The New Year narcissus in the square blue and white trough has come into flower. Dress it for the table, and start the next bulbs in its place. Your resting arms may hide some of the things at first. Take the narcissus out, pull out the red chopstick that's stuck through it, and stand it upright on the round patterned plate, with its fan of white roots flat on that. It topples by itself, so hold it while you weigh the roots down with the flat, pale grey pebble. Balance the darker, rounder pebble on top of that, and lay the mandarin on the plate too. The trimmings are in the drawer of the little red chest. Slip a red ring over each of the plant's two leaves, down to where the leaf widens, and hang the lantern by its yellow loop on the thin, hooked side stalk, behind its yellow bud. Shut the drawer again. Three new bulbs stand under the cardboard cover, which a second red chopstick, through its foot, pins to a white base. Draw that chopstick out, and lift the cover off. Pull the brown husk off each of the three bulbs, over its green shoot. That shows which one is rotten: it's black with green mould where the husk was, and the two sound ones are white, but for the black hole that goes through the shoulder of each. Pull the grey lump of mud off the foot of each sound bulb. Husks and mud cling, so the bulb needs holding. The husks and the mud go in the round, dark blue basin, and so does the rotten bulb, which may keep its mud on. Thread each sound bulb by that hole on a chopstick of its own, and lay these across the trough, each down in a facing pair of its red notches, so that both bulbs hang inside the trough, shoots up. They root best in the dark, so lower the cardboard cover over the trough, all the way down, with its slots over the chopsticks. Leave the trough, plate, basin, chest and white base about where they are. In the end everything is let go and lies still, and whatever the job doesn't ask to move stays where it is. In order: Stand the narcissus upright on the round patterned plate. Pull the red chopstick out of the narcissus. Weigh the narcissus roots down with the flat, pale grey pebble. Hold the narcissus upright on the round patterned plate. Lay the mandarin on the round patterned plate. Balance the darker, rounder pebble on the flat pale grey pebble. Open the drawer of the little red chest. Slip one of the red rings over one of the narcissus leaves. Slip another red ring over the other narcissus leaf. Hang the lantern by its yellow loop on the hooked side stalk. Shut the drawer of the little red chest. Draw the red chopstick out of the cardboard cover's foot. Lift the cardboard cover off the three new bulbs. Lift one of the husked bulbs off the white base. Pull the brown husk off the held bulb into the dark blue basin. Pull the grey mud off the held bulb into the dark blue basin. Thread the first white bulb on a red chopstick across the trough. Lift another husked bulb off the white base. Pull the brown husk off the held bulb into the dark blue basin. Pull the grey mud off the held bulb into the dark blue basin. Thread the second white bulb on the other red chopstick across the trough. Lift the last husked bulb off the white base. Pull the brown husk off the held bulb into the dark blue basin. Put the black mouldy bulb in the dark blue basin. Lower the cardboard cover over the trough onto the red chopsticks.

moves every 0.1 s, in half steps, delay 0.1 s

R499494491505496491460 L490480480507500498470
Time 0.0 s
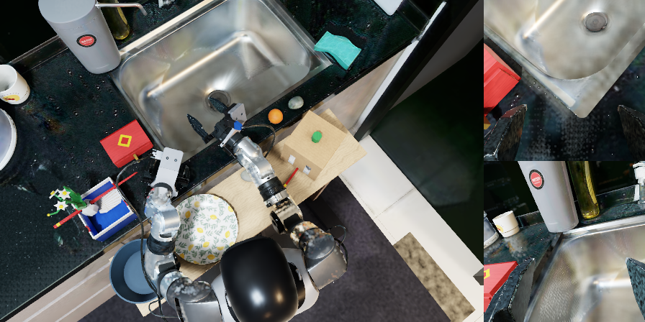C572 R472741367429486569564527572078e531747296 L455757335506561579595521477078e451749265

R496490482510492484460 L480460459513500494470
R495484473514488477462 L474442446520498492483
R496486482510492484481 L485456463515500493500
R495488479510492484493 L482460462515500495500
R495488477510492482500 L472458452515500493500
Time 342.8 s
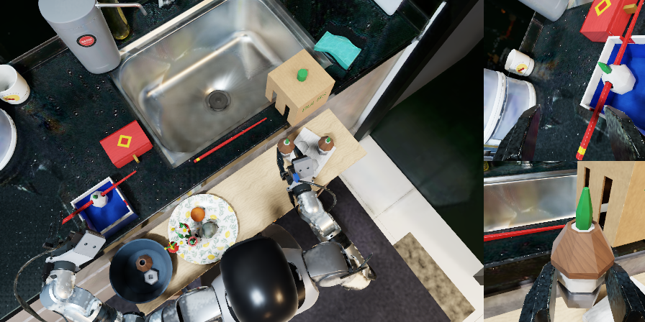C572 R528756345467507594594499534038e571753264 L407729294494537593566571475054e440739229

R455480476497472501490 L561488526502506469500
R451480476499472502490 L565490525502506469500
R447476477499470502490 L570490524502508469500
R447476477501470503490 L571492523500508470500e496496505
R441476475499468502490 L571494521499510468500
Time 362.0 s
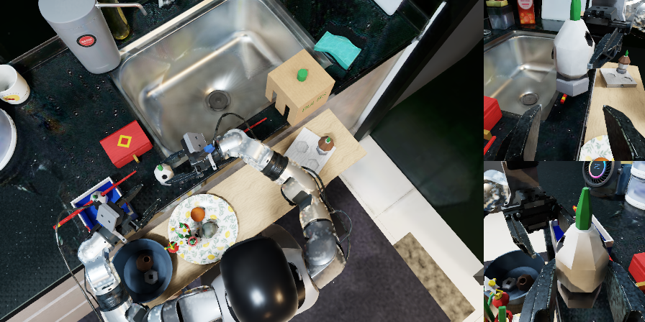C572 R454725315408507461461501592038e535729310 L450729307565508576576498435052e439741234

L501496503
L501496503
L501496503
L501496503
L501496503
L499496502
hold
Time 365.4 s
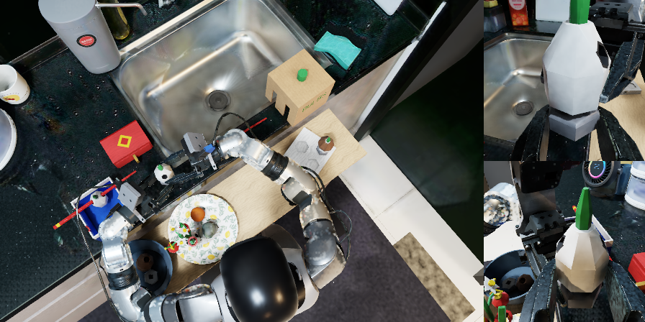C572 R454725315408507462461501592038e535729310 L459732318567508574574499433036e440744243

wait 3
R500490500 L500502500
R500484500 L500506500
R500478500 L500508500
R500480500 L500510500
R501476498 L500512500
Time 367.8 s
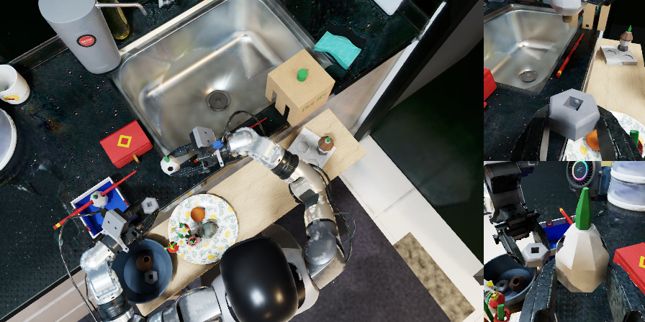C572 R460722320403508475475500597038e542730311 L449737298561524575578497437036e441739226

R541522529500528500490 L475506428485492520490
R541520529500528500490 L474516429483492524490
R542522532497530501490 L476526430481494523490
R542522532497530501490 L478530435482496521490
R542522532500530500490 L481538440480498521490
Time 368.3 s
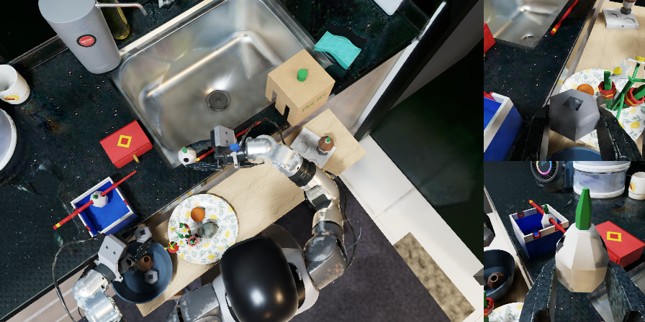C572 R469726328400508498498500600038e552735308 L444742282554543572580499441036e446735214

R544522532500530500490 L484550443478500520490
R544522532500528500490 L485554446478500520490e524474462
R544524532498530499490 L490558450479504518490e521468465
R543524534498530499490 L494562451479506518490
R544526532498530499490 L494564456480508516490
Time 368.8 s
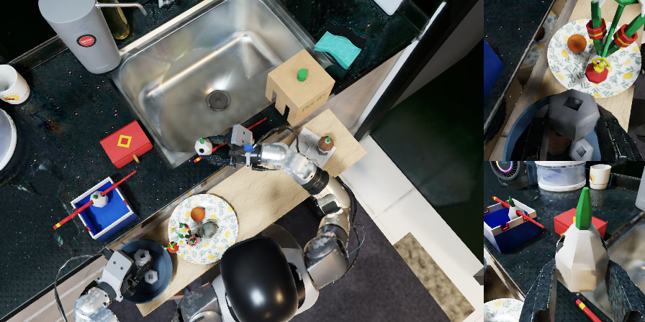C572 R478730335402508520520500598038e559740303 L443755270549561562579500438036e450732207

R548528538500534500490 L496574458479506512490
R555530543500538500490 L496578463480506510490e506486489
R545522535503530499490 L497562471485504505490e501480492
R549522536503532499490 L498558482490502503490
R555528543501538498490 L498558493
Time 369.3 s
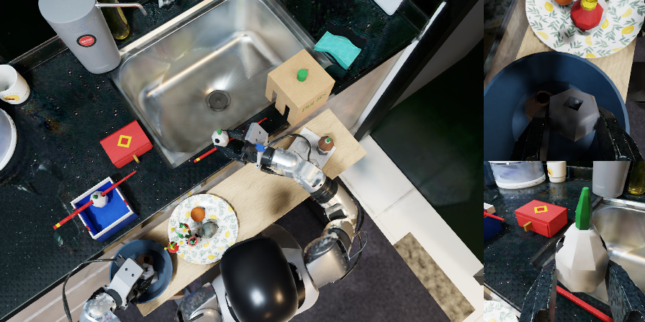C572 R487735343409508542542501591038e563743297 L442769264547571553576499435036e452731206

R568536549501544498490 L498568493
R568534549503546499490 L499572491
R564530546503542499490 L500550489
R556526541501538498490 L501528490
R548526534501532498490 L501510492e496486499
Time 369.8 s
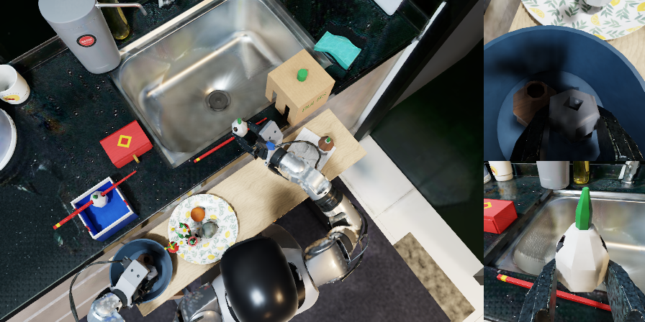C572 R501741354428508569569500572038e566747292 L442780264546572552576499435036e452734207

R533522520501520498490 L500504494e494484498
R530522517499516497490 L501500496499498497514
R529522514499516497490 L501498498501496496511
R529524514499516497490 L499500497499498497509
R526524511499514496490
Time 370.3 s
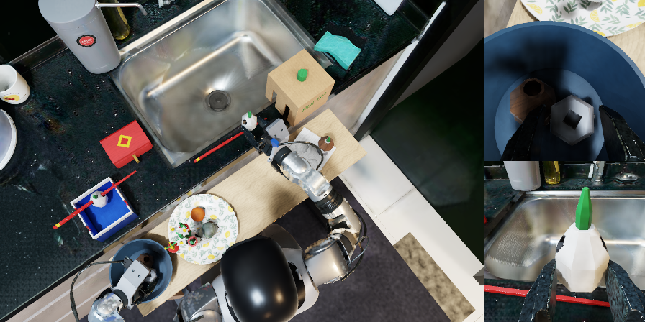C572 R505743358436508576577501564038e565748290 L442780264546572552575499434045e451733207

R522522510499514496490 L499502496
R520522509499512497490
R521522507497512497490
R523522508497512497490
R518518504499508497490
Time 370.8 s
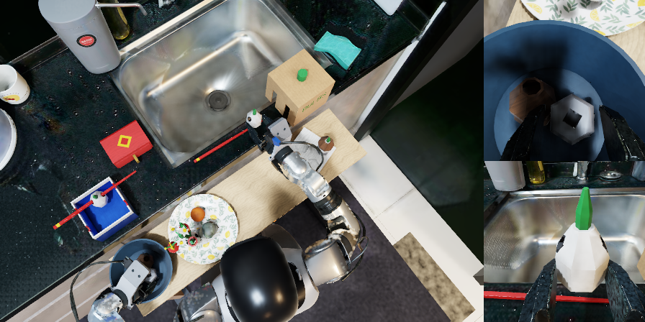C572 R508744360442508581581500558038e565749290 L442780264546572551576498434046e451733207

R513520500497504497490
R509516499
R508516496
R508516496
R506516496
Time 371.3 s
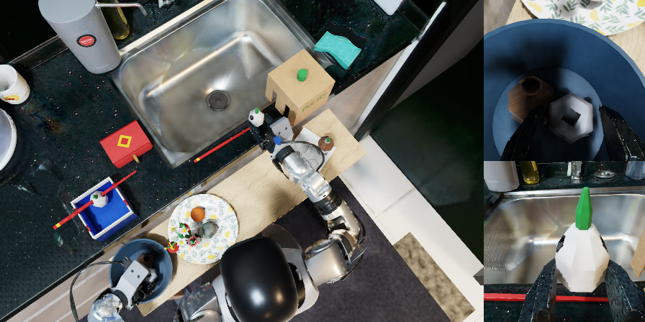C572 R509744361443508582582500557038e565749289 L442780263546572551576498435046e451733207

R506516496
R506516496
R506516496
R506516496
R503512497
R503510497
R503512497
R503510497
R503510497
R503510497
R503510497
R503510497
R501508496
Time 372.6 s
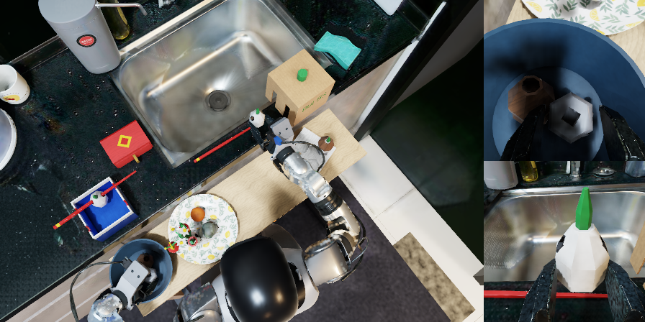C572 R510745361444509582583501556038e565749289 L442780263546572551576498435046e451733207

R501506498
hold
hold
hold
L497452497
L496404494
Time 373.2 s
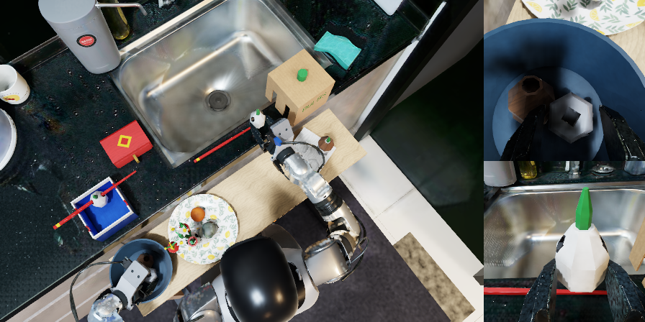C572 R510746361444510582583500556038e565749289 L442779262546573551577497436046e451732207

L491386514518496498500
L487392538537492498500
L485410550546490497500
L487422549546492495500
L490430552546496495500
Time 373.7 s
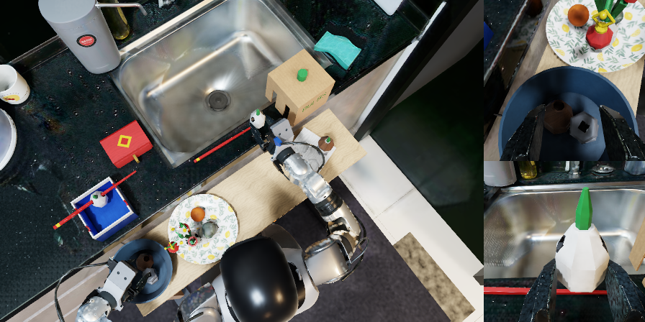C572 R510746361444510582583500556038e565749288 L440758269545558567579509439046e452729205

L493434550547498493500e492514512
L499436552547504493476e485514518
L506438555547510493476
L511438559547514493487
L515442560542518494500
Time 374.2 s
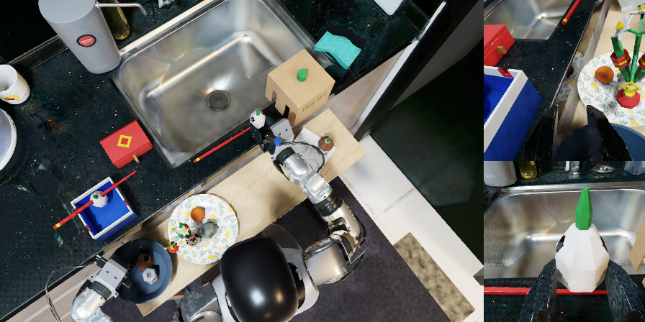C572 R510746361444510582583500556038e565749288 L439743281550529581577527443023e448733211

L521444567538522494500
L527446575535526495500
L530460576524526498500
L532474573511522500500
L532484571504520501500
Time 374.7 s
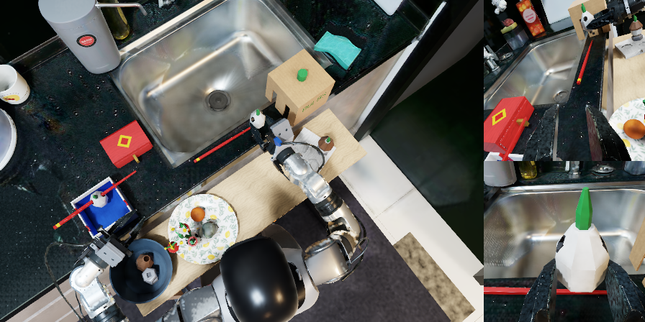C572 R510746361444510582583500556038e565749288 L445731298565508576567541438023e440736224

L523492548500514500500
L525504551490512503500
L530512559480512510500
L533508569476514515500
L534526565464512517500
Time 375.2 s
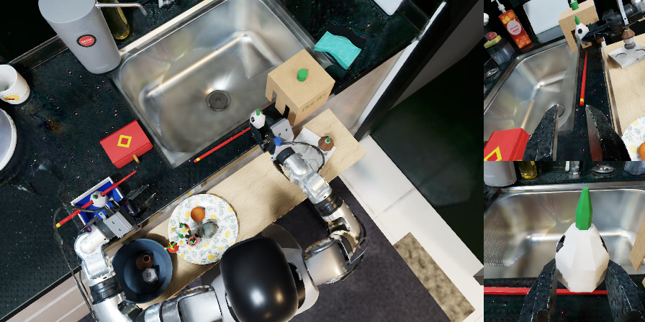C572 R510746361444510582583500556038e565749288 L452728311573514567557540429023e436733239

L535532563459508522500
L535538559455506525500
L534540554453504526500
L530542547454502528500
L527538543456500529500
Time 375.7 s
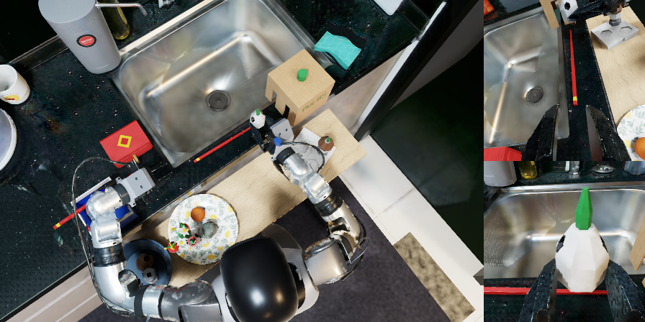C572 R510746361444510582583500556038e565749288 L461733324573544553546525415023e435727256

L527538539458498530500
L525536538457498532500
L525536538461496533500
L522538540460494535500
L522542540465490534500
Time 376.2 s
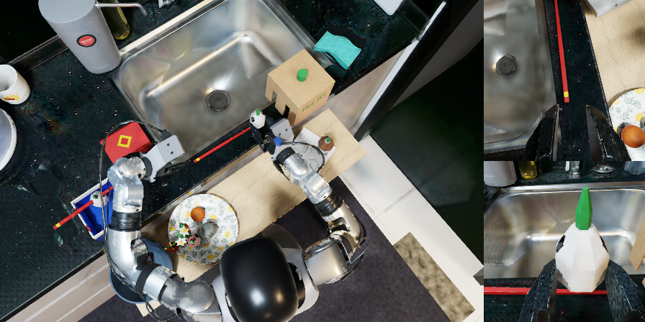C572 R510746361444510582583500556038e565749288 L469741332562571533542506409023e442720272

L523544538467490533500
L509530529478490526500e543466540
L504522525488488521500e534470529
L507518522492490516500
L515518518493494513500
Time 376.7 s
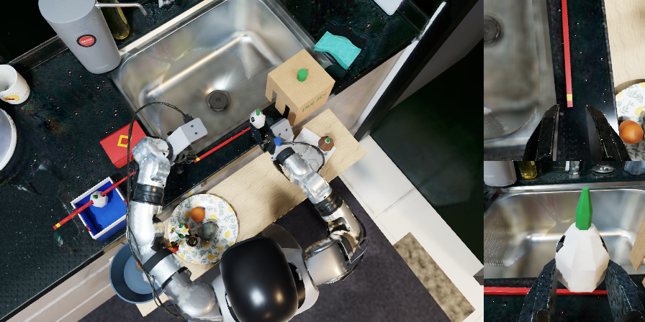C572 R510746361444510582583500556038e565749288 L473751337547585522548496412023e451716282

L508506520498494512500
L504500518500494513500
L504496518502496513500
L500494517502496513500
L500494517502496513500
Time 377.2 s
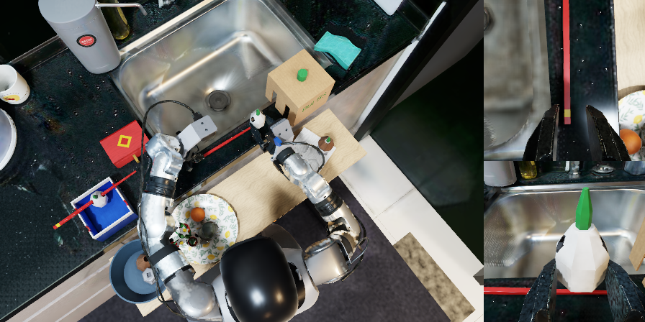C572 R510746361444510582583500556038e565749288 L476756339544588519551493415023e456716286

L500494517502496513500
L498492516504498512500
L495486513505500510500
L496482511506502508500
L497482509506502508500
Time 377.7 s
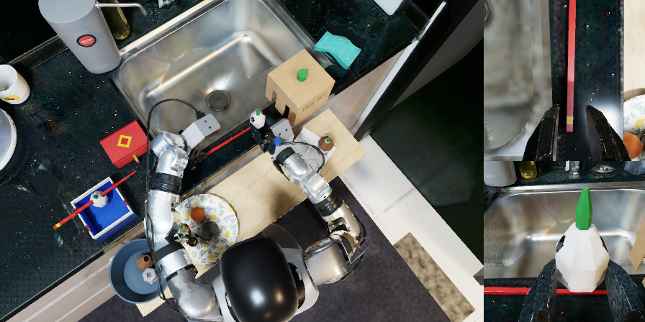C572 R510746361444510582583500556038e565749288 L476757340541589518554492416023e459716287

L497482509507502509500
L499480510507502509500
L499482510506502508500
L497482509506502508500
L497482509506502508500
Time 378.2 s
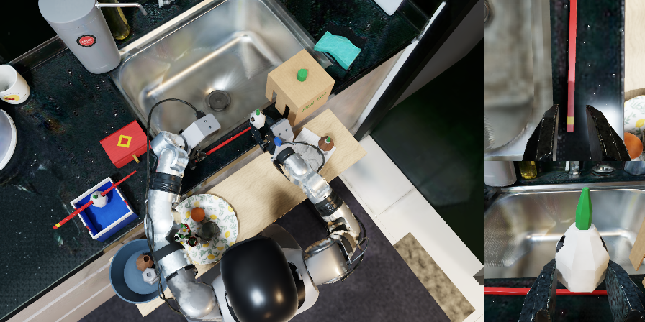C572 R510746361444510582583500556038e565749288 L476758340541589518554492416023e459716287

L497480509507504509500
L497480509507504509500
L499480510507504509500
L497482509506502508500
L497482509506502508500
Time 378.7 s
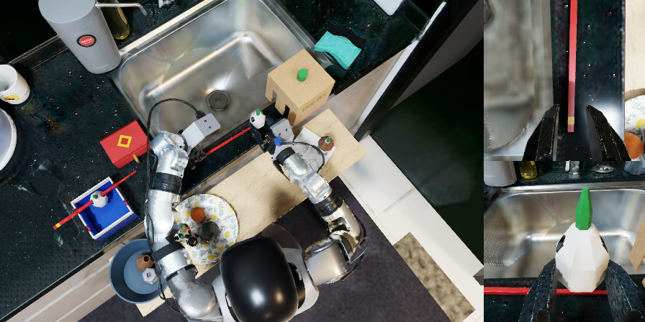C572 R510746361444510582583500556038e565749288 L476758340541589518554492416023e459716287

L497482509506502508500
L499480508507504509500
L499480508507504509500
L499480508506504508500
L499482510506502506500
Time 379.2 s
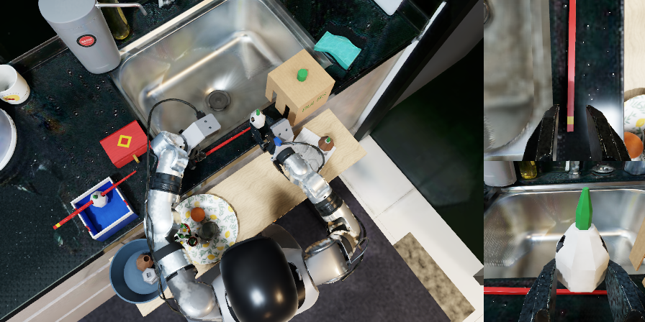C572 R510746361444510582583500556038e565749288 L476757340541589518554493416023e459716287

L496482511506502506500
L499482510506502508500
L497482509506502508500
L497480508506502508500
L497480508507502509500
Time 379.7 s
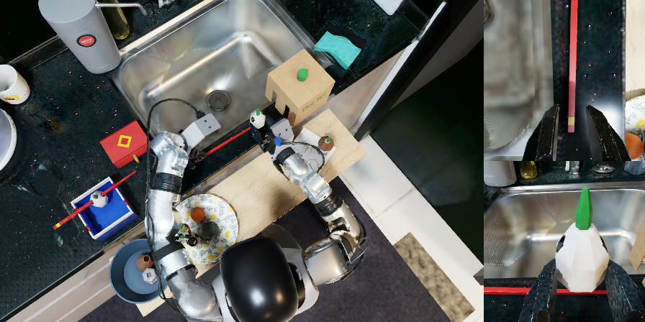C572 R510746361444510582583500556038e565749288 L476758340541589518554492416023e459716287

L497480508507502509500
L499482510506504506500
L499482510506502506500
L497482509506502506500
L499482508506502508500
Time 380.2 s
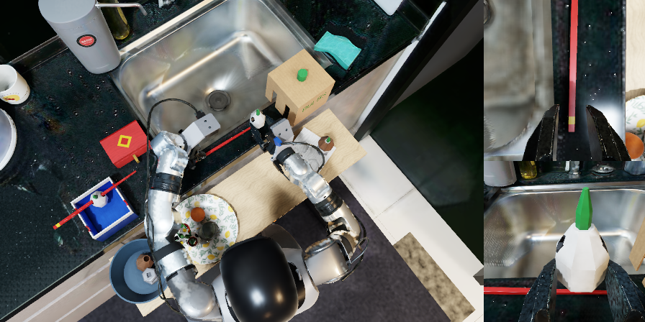C572 R510746361444510582583500556038e565749288 L476757340541589518554493416023e459716287

L499482508506502506500
L497482509506502506500
L499482508506504506500
L499482508506502506500
L501482509506502506500
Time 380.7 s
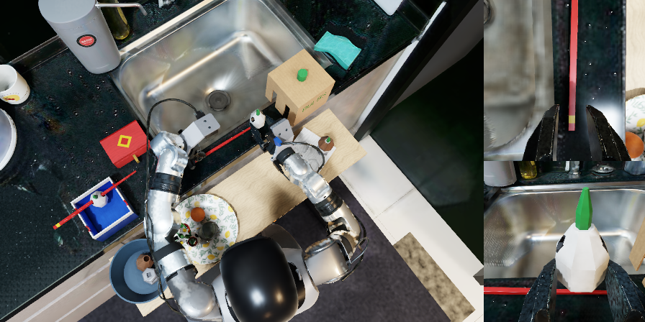C572 R510746361444510582583500556038e565749288 L476757340541589518554493416023e459716287

L499482508506502506500
L499484508504502506500
L499484508504502506500
L499484510506502506500
L499482508506504506500
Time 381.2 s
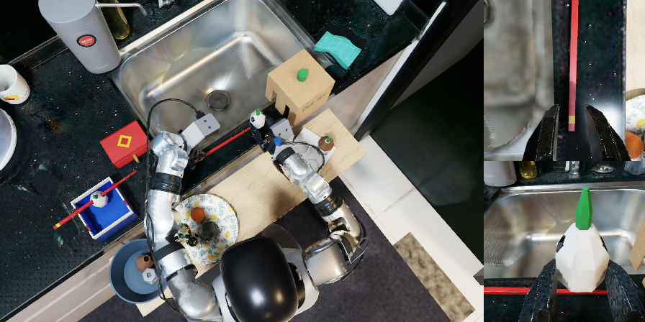C572 R510746361444510582583500556038e565749288 L476757340541589518554493416023e459716287

L499482508506504508500
L499482508506502508500
L499482508506502508500
L499482510506502506500
L497482509506502506500
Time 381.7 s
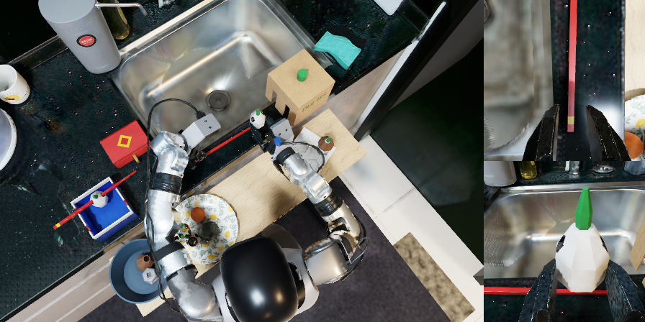C572 R510746361444510582583500556038e565749288 L476757340541590518554493416023e459716287

L497482509506502506500
L499482508506504508500
L499482508506502508500
L499488508506502508500
L501494509506502508500
L503498510506504506500
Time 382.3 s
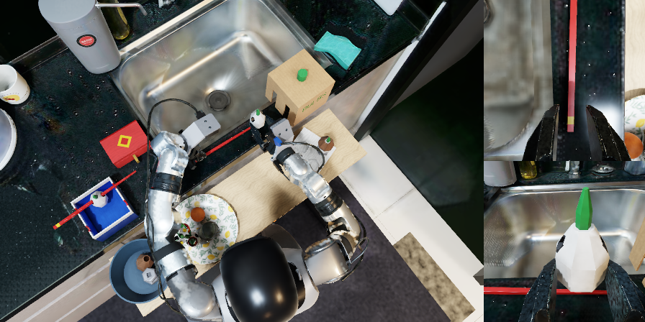C572 R510746361444510582583500556038e565749288 L476758340541590518554493416023e459717287

L504500508506504506500
L506498508506504506500
L507498509506504506500
L505498510506502506500
L506498508507502505500
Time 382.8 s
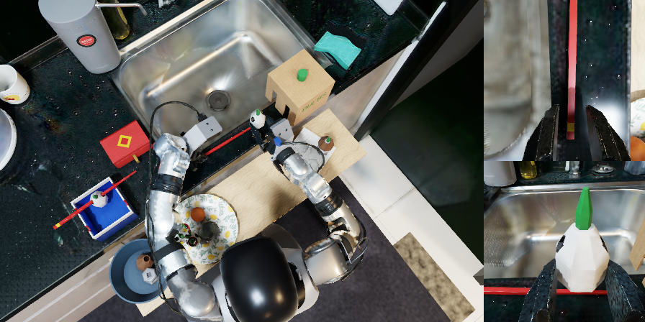C572 R510746361444510582583500556038e565749288 L477762340540590518554493416023e459719287

L507498509507504505500
L507498509507504505500
L507496511507504505500
L507500509506504506500
L500500500500500500500
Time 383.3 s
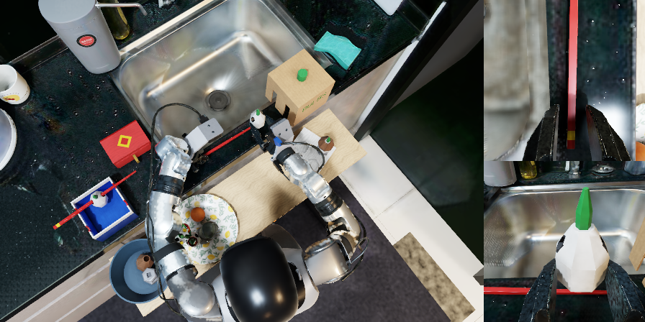C572 R510746361444510582583500556038e565749288 L477764341540590520554495416022e458720287

L500500500
hold
hold
hold
L502500501501502504478
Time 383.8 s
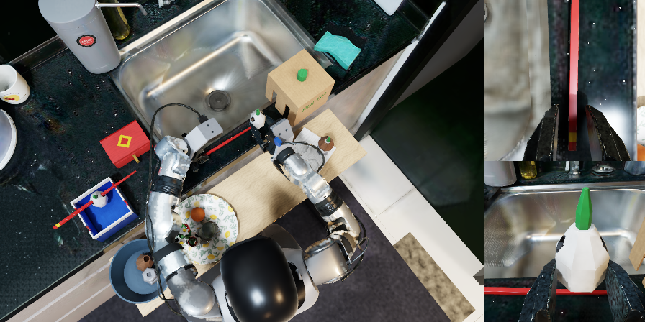C572 R510746361444510582583500556038e565749288 L477764341541589520554494416022e458720287

L502500501501502504478
L505500498499502504491
L505500498499502504495
L505500498499502504495
L505500498499504502495
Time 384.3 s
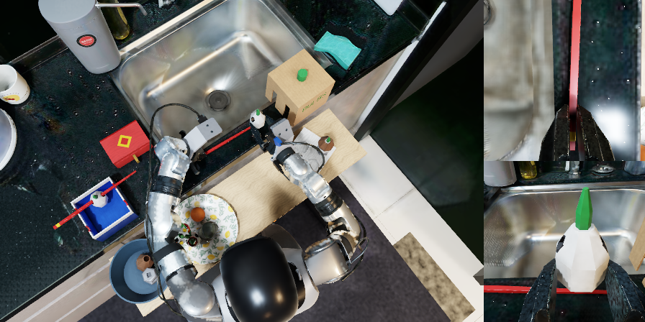C572 R510746361444510582583500556038e565749288 L477764341540589522554496416005e458721287

L505500498
L505500498
L505500498
L503500497
L503500497
L505500498
L505500498
L503500497
L498480495
L493460491497500503496
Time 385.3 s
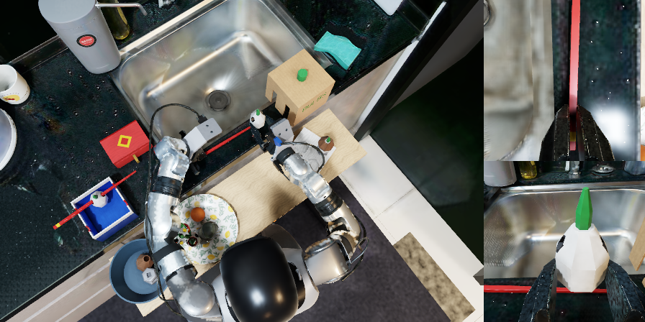C572 R510746361444510582583500556038e565749288 L477764340541589520554494416005e456720286

L461438484499494508496
L437420480504488512496
L427416466506492513496
L435418456507500511496
L459416441510510508496
